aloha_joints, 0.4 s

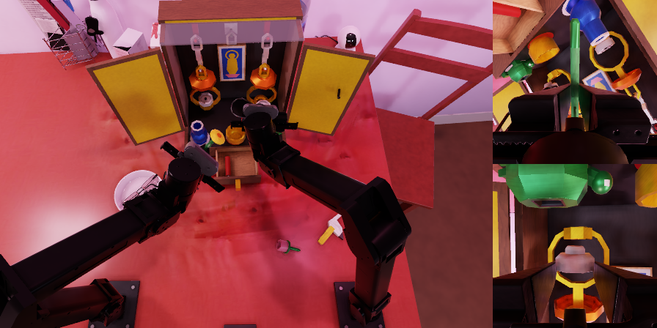R joints 35 114 74 15 35 15, 496 -65 154, 94 -2 -35, 2 100 1, 40. L joints -42 80 46 8 -24 23, 355 85 181, 88 -24 -40, 44 73 52, 9. Camera -5 -4 861, 43 -2 -90, 0 -100 2
[-0.732, 1.398, 0.796, 0.147, -0.415, 0.406, 0.10, 0.607, 1.983, 1.289, 0.262, 0.603, 0.268, 0.45]

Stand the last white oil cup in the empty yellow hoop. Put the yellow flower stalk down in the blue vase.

[-0.668, 1.583, 0.838, 0.633, -0.623, 0.098, 0.00, 0.609, 1.983, 1.289, 0.259, 0.602, 0.263, 0.00]
